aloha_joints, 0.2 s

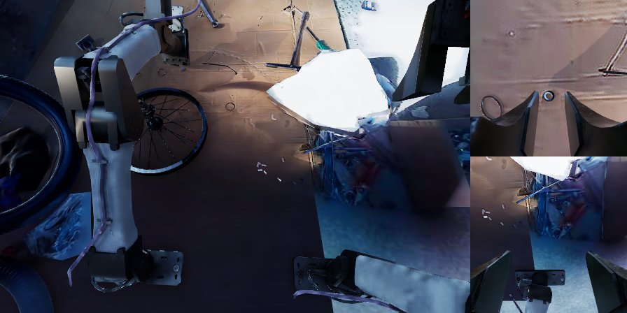R joints -12 85 112 -88 -6 -9, 274 -276 312, 49 0 -87, -2 -100 -2, 87. L joints -1 147 126 -27 0 0, 628 215 31, 67 -1 -74, -2 -100 0, 30. Camera 59 0 559, 39 3 -92, 4 -100 -1
[-0.024, 2.557, 2.197, -0.475, -0.007, -0.006, 0.35, -0.208, 1.490, 1.951, -1.533, -0.105, -0.157, 1.00]

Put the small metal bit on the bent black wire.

[-0.048, 2.492, 2.253, -0.601, -0.007, -0.006, 0.34, -0.208, 1.490, 1.951, -1.533, -0.105, -0.157, 1.00]
